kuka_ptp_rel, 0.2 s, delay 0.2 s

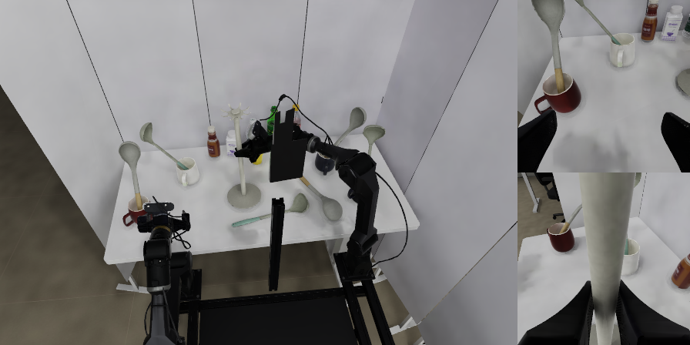R joints 33 102 -84 65 41 -80, 344 77 249, 22 88 -41, 97 -25 -4, 18. L joints 0 0 -31 6 62 -1, 110 326 214, 88 7 -47, 3 -100 -9, 100. Camera -544 105 1044, 69 -8 -71, -12 -99 0

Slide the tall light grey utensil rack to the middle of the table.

R: PTP_REL {A1 -4.96, A2 1.05, A3 -0.57, A4 0.69, A5 4.07, A6 -2.53}
R: GRIP(0.0)
